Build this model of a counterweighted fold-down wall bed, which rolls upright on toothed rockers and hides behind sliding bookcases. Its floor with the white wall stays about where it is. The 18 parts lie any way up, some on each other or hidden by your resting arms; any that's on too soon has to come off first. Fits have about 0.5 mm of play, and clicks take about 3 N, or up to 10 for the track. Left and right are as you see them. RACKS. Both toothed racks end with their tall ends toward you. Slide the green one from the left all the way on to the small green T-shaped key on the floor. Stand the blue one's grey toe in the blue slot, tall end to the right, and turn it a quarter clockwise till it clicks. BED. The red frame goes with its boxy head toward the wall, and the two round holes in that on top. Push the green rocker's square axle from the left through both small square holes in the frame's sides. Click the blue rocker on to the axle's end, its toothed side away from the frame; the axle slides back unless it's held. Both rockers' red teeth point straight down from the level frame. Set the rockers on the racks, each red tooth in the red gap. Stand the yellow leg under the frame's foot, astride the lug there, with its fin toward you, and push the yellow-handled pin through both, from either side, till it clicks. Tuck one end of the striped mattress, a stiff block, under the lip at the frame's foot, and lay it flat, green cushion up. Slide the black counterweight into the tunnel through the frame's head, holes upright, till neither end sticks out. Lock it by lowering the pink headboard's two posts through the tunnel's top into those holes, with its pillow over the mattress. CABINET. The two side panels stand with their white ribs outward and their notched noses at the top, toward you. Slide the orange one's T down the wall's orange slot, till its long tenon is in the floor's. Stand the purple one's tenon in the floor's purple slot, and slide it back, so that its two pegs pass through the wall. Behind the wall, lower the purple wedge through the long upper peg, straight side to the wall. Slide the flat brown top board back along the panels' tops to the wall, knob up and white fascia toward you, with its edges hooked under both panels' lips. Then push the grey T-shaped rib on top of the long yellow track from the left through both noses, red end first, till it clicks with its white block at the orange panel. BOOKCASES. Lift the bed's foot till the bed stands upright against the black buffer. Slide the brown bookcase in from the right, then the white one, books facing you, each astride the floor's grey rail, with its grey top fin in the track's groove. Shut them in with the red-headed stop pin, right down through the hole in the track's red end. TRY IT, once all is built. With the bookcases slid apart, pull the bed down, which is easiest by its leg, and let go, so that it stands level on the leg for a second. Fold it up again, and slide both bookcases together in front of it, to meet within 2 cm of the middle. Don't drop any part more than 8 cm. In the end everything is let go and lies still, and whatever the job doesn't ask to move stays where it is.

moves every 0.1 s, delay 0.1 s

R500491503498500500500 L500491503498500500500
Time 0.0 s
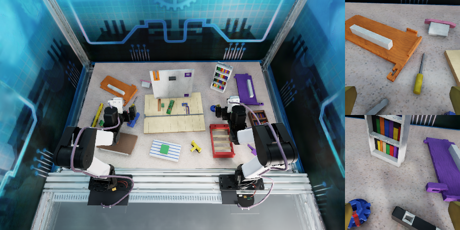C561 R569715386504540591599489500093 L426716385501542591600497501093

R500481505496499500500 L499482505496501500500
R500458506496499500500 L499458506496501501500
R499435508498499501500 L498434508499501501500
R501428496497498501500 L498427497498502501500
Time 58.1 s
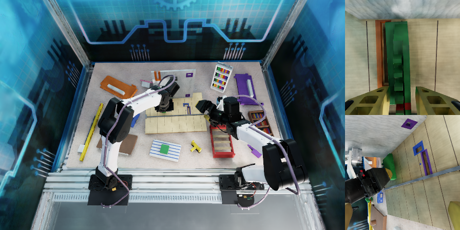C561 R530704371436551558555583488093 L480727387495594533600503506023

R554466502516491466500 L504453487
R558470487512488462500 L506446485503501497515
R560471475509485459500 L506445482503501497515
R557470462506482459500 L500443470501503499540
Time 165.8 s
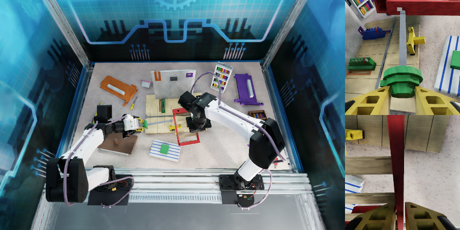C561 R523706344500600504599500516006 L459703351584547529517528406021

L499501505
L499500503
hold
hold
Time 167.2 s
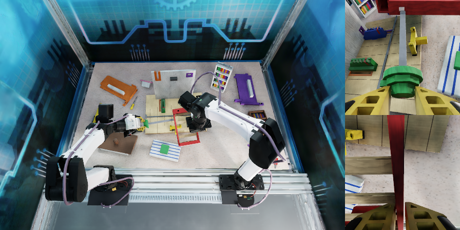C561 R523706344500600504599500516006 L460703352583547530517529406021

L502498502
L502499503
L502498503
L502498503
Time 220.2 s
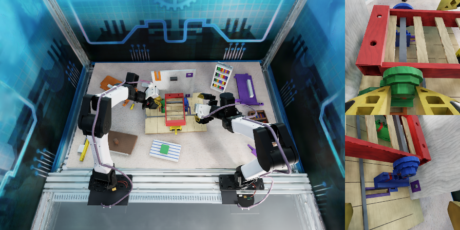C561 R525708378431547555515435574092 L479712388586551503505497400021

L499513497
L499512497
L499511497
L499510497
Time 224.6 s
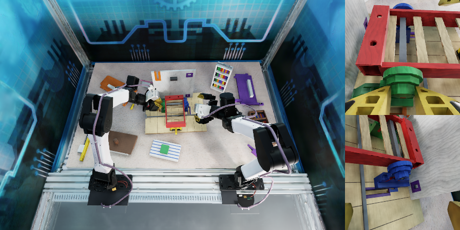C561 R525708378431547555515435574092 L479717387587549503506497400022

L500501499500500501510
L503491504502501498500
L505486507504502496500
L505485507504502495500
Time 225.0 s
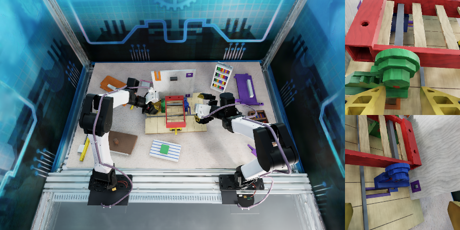C561 R525708378431547555515435574092 L478721385584554503508493401032

L506485507504502495500
L505487505504502495500
L504490502502502496500
L503494500501502497500
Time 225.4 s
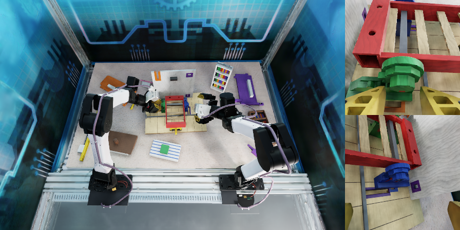C561 R525708378431547555515435574092 L478719387585553503507495400032

L502495501
L501498500
hold
hold
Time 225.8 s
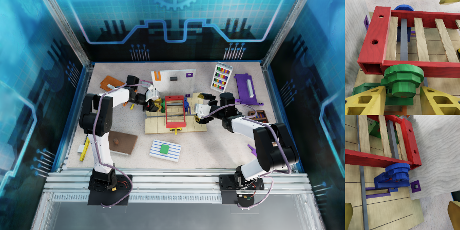C561 R525708378431547555515435574092 L479717387586550503506496400032

L500502499
L500502499
L500502499
L499502499
L499502500
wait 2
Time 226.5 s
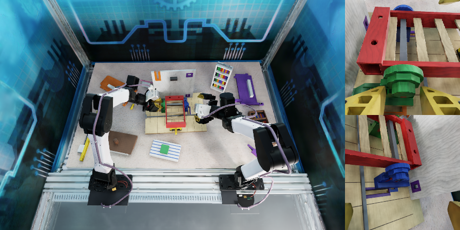C561 R525708378431547555515435574092 L479717387586550503505496400032

hold
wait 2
R512497502494506501500 L494496499
R524493505489511501500 L489493498501501499500
R540484505484518502500 L482488498
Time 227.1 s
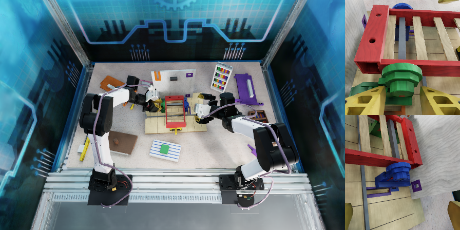C561 R526708378431549554516437576092 L479717387586551502505495400032

R551473504481523503500 L475483500501500500500
R558466494479527504500 L469481502501497502500
R561467485476529504500 L466482502500495505500
R562472470472531505500 L477494501499491509500
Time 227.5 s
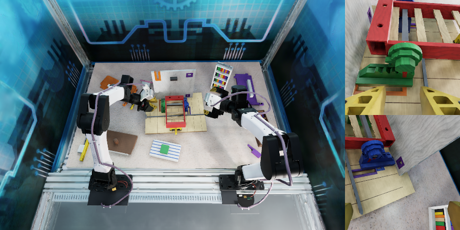C561 R540698382441554560534449579092 L471717387586552503507494400032

R562475459469532505500 L489504504500488514500
R557477445468533506500 L496510505501484516500
R552477435468533507500 L499513508502482516500
R542481426469532508500 L499511513504480514500
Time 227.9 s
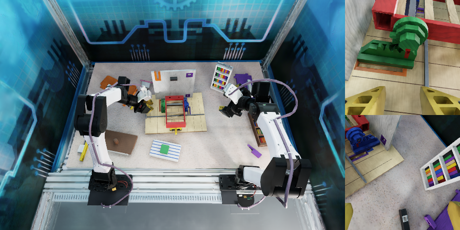C561 R559685374457564563561469573092 L466721386579560507517489402032

R534484421471531508500 L497506519507478513500
R523489421473529508500 L495501522509477510467
R516491422474527508500 L495496524510477509467
R510495437480521506500 L499495527511478506488
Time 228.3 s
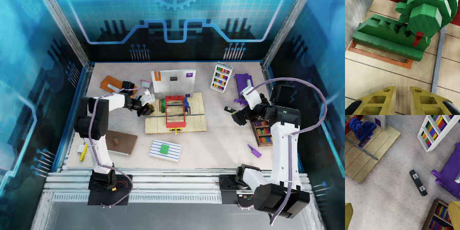C561 R570675355469574560582489556092 L466728386569570517534489407006

R507497451484516504500 L503496528512479505500
R503503467489510502500 L508497525511486503500
R502504479492507501500 L510500521509491503500
R502505486495505500500 L505500516507494502500
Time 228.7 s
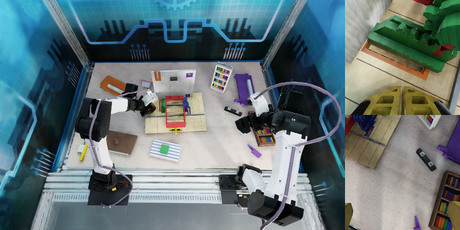C561 R572672343473580554589500545092 L468730390564571529546494412000

R503503490497504499500 L501501513506495502500
R504502491498504498500 L499500512506495502500
R504502492498503498500 L498500510505495502500
R503502493498503498500 L499500509505496502500
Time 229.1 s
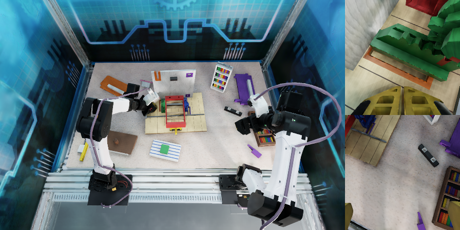C561 R572673341473581553590501544092 L470730392563571531548496412000

R502502496 L499500508504496502500
R501502498 L499500506504497501500
L499500504503498501500
L499500502
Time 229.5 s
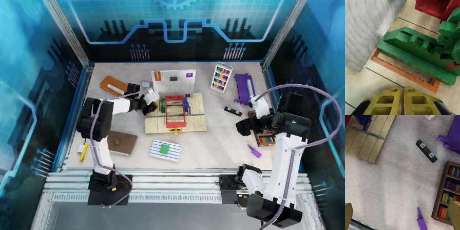C561 R573673340476582552591501541092 L469730394561571535550499414000

hold
hold
hold
hold
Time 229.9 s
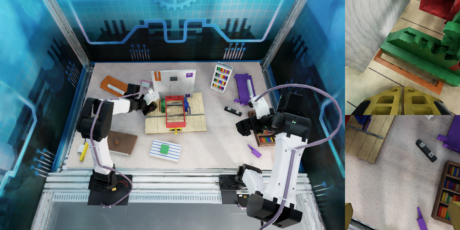C561 R573673340476582552591501541092 L469730394561570537551501414000

L505500499
L510500500499499500500
L512500500
L509500500
L507500502
L507500503
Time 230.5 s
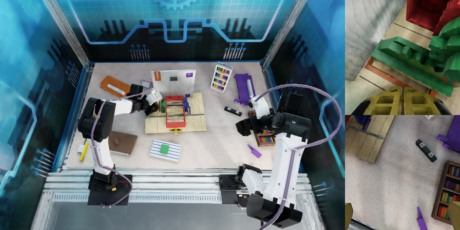C561 R573673340476582552591500541092 L472730393561571537551501414000

L508500503
L509500503500501500500
L509500503
L507499504
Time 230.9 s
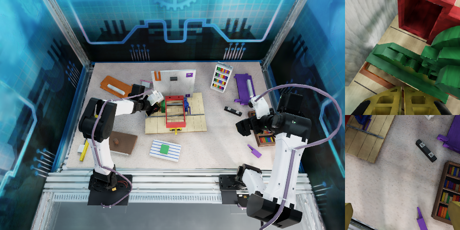C561 R573673340476582552591500541092 L474730393560571537551501414000

L505499504
L504500505
L503500505
L503500504
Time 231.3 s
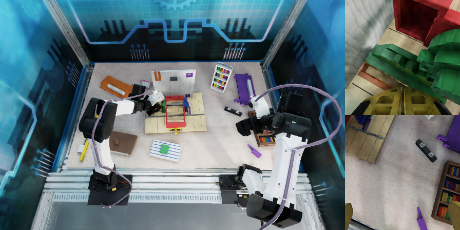C561 R573673340476582552591500541092 L475730393560571537551501414000

L503499504
L503500503
L503500501
L503500500
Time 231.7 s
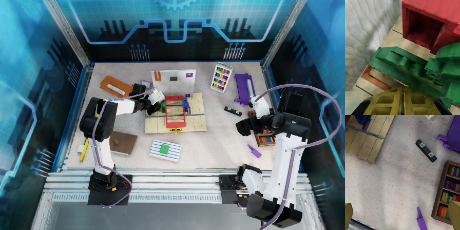C561 R573673340476582552591501541092 L475730394560571537552502414000

L503500499
L503500499
L503500499
L503500499
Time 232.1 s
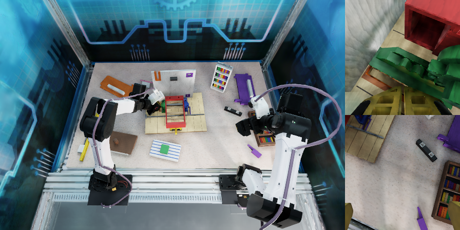C561 R573673340476582552591501541092 L475730395560571537552501414000

L503500499
L503499499
L503500499
L503500499
L496500498
L490499497500501500500
L481494493
L473489488499501500500
L462481485498498501538
L453472482497493501538
L444468481498482502524
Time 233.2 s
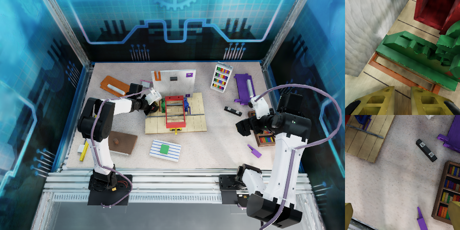C561 R573673340476582552591501541092 L469730393558573536553500415025

L438467482499473502500
L433474480499465503500
L429481482498459503500
L427487479499455502500
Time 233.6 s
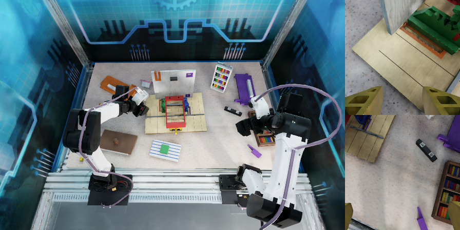C561 R573673340476582552591501541092 L453722388548574547571499430037

L426488478501453502500
L439488482503462501500
L454486490505471501500
L470487498506482501500
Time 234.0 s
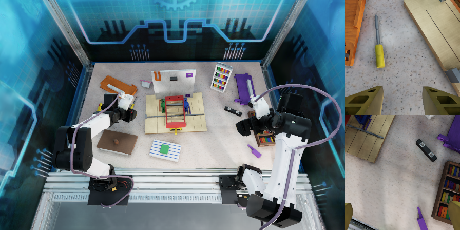C561 R573673340476582552591501541092 L435721380526577558592497462037

L480489500506488502500
L485489501506492502500
L486488501506494502500
L487488501507495502500
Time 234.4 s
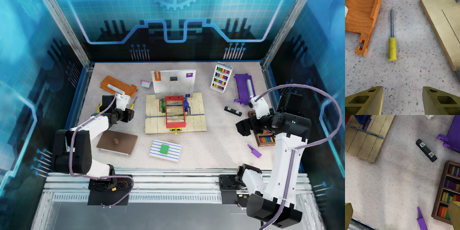C561 R573673340476582552591501541092 L432721379521577560595497470037

L488488501507495502500
L490489502506496502500
L493492503504498501500
L496496502
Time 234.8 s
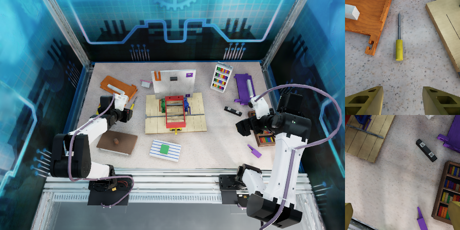C561 R573673340476582552591501541092 L430718379518575564596499473037

hold
hold
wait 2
L503508509501500500500
L505516519503500501500
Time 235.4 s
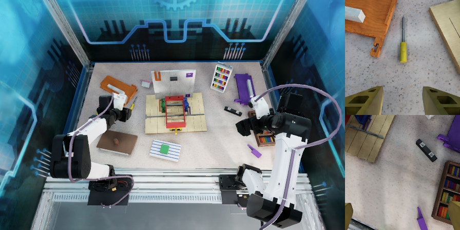C561 R573673340476582552591501541092 L429718380517574565597500474037

L506525525
L507530525
L508525523
L508514521
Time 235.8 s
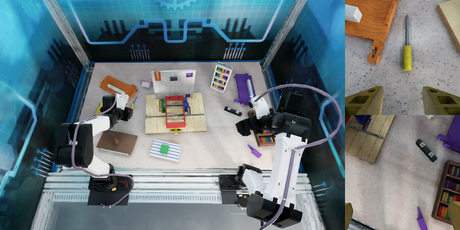C561 R573673340476582552591501541092 L429725385516574565597501475037

L507508520
L508506520502501499500
L508507519
L508508517
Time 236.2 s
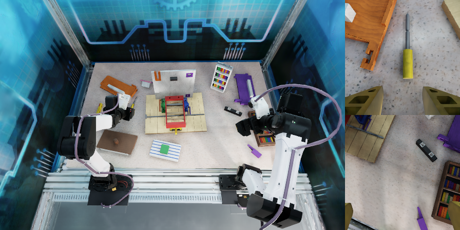C561 R573673340476582552591501541092 L430729388516573566597502475037

L508508513
L508508512
L508508512499501499500
L508509512
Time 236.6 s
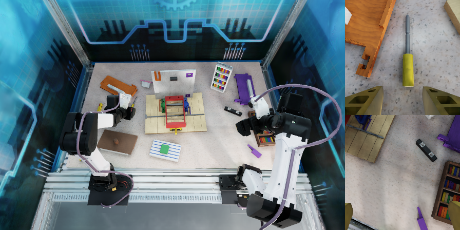C561 R573673340476582552591501541092 L430731390516573566597501474037

L507507511
L506506509
L506505508
L506504508
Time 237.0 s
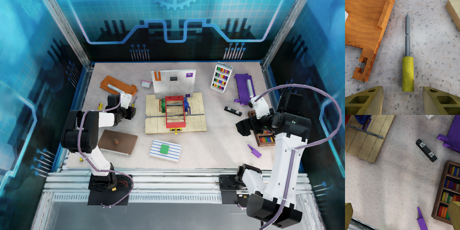C561 R573673340476582552591501541092 L431732391517574566597501474037

L506504507
L506504507
L505504505
L503502503
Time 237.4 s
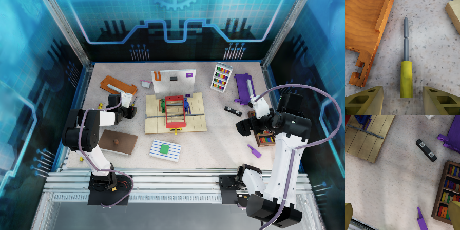C561 R573673340476582552591501541092 L432733392517574565597501474037

hold
hold
hold
hold
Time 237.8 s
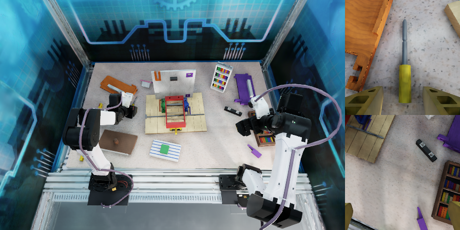C561 R573673340476582552591501541092 L432733393517574565597500474037

hold
L501503501
L502505503499500499500
L502507504498500498500
L501507501
L501507497
L500507494497500499500
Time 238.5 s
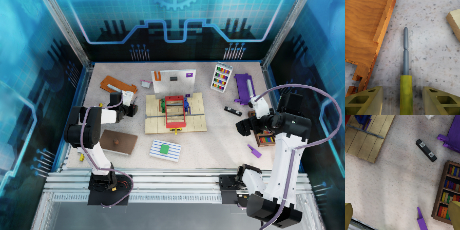C561 R573673340476582552591501541092 L432733396518573566597500474037

L500507494497500499500
L500507494497500499500
L500507494497501499500
L500507494497501499500
L500507494497501499500
L500507494497501499500
L501507494497501499500
L501507493497501499500
L502507493497501500500
L501507493497501500500
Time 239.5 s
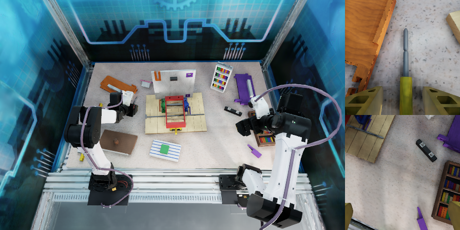C561 R573673340476582552591501541092 L433733396518572567597500474038

L500506491497501500500
L499504488
L499504487497501500500
L499504487497500500500
L500504487496500500500
L499504487496500500500
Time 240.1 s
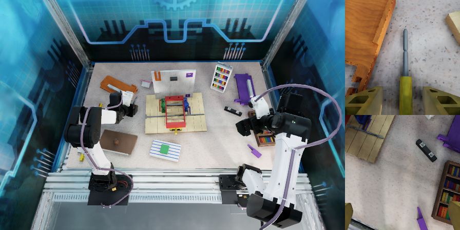C561 R573673340476582552591501541092 L433733396518571568597500474038

L499504487495500501500
L499504487495500501500
L499503489496500501500
L499503491496500501500
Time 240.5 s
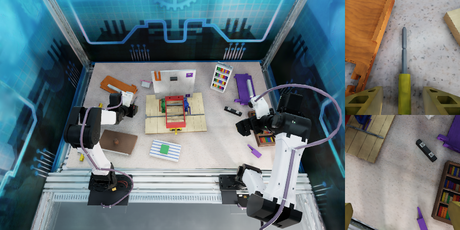C561 R573673340476582552591501541092 L433733395519571567596500474038

L499503494497500501500
L499503496
L499503497
L499503498
